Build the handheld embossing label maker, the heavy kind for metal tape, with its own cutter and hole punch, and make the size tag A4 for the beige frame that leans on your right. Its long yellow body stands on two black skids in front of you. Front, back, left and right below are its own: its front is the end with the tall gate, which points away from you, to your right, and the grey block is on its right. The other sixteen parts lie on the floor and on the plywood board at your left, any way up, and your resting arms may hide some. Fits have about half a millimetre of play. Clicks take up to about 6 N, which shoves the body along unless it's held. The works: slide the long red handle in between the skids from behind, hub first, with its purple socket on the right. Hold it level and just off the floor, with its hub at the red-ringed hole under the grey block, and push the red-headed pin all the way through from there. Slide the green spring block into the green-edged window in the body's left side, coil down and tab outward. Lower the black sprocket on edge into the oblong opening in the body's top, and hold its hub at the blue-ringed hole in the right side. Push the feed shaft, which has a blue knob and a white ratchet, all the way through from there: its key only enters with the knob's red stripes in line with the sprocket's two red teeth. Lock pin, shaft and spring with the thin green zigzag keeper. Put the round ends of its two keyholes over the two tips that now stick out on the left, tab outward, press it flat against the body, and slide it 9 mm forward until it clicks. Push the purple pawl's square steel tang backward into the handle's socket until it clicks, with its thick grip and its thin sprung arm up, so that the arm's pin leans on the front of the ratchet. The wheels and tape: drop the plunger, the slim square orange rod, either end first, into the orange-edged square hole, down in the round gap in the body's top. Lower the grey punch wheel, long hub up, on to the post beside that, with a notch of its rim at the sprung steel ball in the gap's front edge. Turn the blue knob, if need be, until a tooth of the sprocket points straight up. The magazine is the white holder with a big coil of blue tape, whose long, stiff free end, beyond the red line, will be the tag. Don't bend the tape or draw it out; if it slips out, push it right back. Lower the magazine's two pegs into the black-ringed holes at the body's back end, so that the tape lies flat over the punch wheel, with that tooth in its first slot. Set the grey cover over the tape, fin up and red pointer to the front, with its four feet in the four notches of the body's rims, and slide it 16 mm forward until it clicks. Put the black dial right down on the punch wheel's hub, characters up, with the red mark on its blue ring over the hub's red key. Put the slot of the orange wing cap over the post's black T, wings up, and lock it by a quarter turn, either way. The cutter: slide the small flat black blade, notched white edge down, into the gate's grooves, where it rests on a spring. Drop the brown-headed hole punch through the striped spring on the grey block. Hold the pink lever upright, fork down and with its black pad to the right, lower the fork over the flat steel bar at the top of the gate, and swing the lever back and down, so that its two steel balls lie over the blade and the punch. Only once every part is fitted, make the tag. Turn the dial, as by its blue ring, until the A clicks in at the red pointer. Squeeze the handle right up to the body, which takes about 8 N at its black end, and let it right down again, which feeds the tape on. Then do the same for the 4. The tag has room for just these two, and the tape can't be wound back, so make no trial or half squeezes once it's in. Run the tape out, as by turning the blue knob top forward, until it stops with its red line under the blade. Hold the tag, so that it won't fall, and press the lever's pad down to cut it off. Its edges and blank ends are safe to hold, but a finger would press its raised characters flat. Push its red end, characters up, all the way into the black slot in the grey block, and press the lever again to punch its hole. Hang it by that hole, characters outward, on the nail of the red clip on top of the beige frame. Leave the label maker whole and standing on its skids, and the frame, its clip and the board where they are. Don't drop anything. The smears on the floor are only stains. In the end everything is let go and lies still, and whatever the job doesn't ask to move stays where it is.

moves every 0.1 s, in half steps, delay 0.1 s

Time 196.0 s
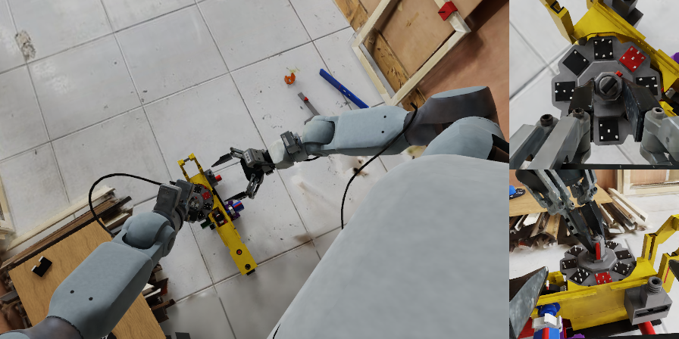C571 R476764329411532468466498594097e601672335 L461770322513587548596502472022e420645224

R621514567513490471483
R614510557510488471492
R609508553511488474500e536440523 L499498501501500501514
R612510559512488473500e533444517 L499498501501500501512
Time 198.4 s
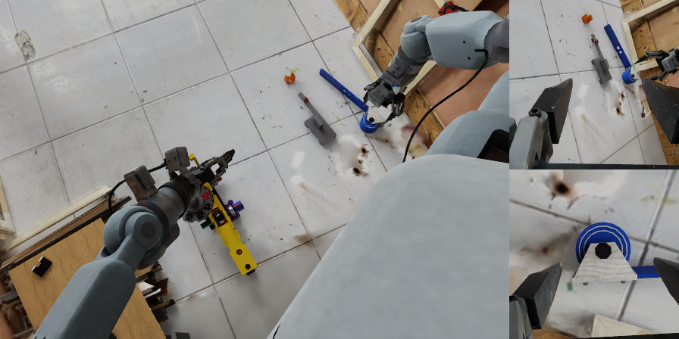C571 R590781389486598487430500571080e615637349 L484718336545557569574433507059e418647204

R500520497
R497536494501500501500
R494538492
R498528496501500501500
R499520501
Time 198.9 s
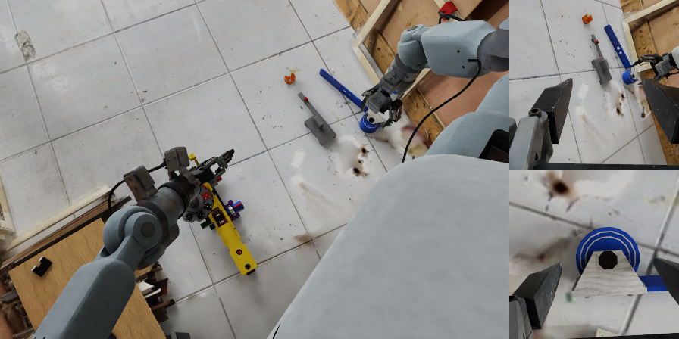C571 R590788388486598487430499571080e614642348 L484718336545557569574433507059e418647204

R499518499501500501489
R496516499501500501489
R499514499500500500492
R499514499
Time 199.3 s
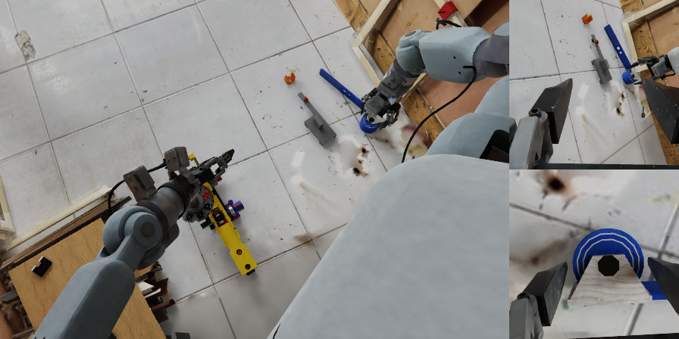C571 R589791387485598488430498571071e614645347 L484718336545557569574433507059e418647204

R499514499
R499512499
R499506499500500500460
R501502501500500500460
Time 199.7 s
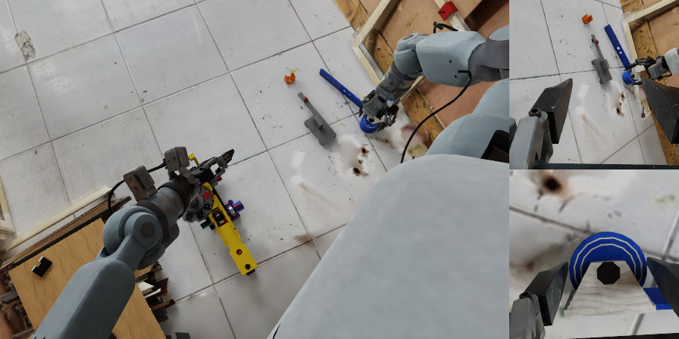C571 R589793387485598488430498571060e613647346 L484718336545557569574433507059e418647204

R501500501500500500460
R501500501500500500460
R500500500500500500460
R500500500500500500460
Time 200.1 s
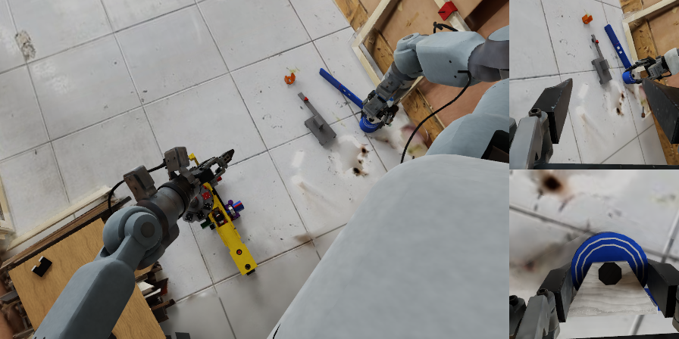C571 R589793387485598488430498571056e613647346 L484718336545557569574433507059e418647204

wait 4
R500494500
R500486500
R500446500
R499410501
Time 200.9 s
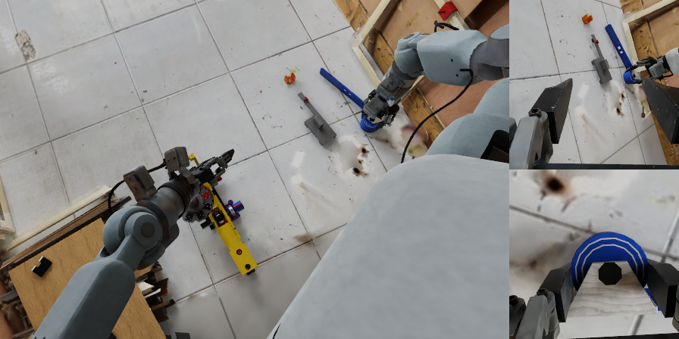C571 R589791387486598488430499571056e614645347 L484718336545557569574433507059e418647203

R496434504
R491480495
R494502486
R497500497
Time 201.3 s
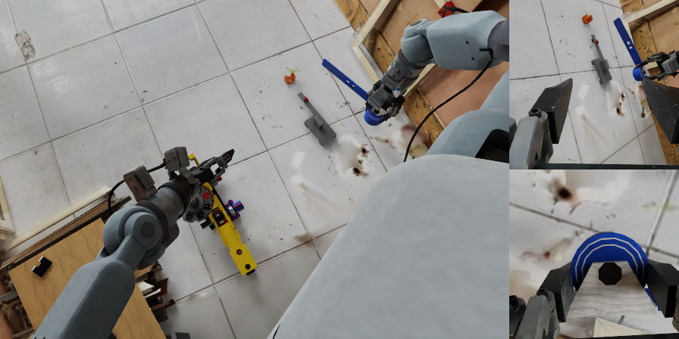C571 R589781387486598488429498571056e616633349 L484718336545557569574433507059e418647203

hold
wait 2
R454474482499502510490
R411448463496504521490
R387436451495502526490
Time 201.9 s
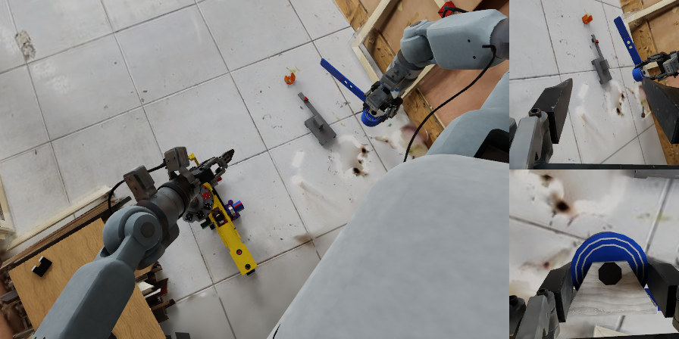C571 R581776384478597488432494573056e616629350 L484718336545557569574433507059e418647203

R387438446494502524490
R386438443494504524490
R388438444495504526490
R388438444495504526490
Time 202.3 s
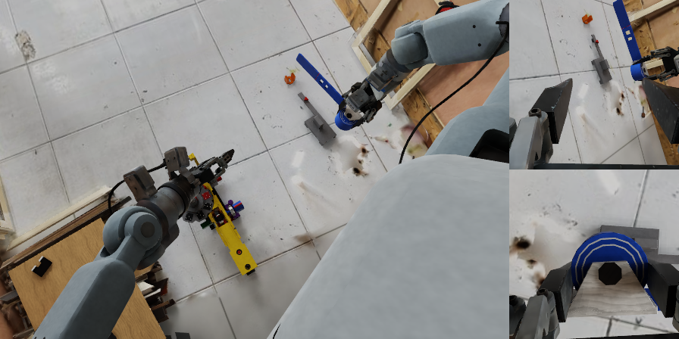C571 R561765376463592486436485575056e616619352 L484718336545557569574433507059e418647203

R388440444494504524490
R388440444494502524490
R387440446495504526490
R382438447497504527490
